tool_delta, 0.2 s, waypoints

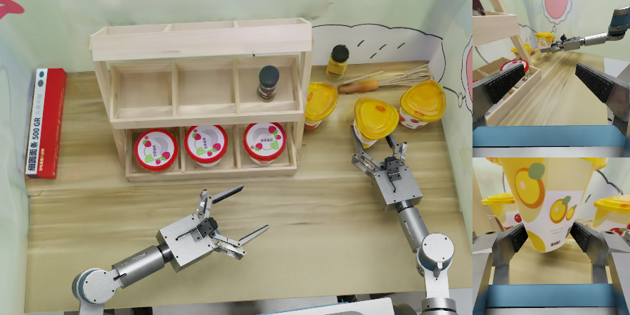R 308 1205 489, -23 25 94, 97 1 24, 65. L 41 1116 275, 80 35 49, 52 1 -85, 92. Camera 1277, 0 95 32, 100 0 0

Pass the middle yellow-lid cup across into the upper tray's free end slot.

R511401478521503490493 L501500501500500500502
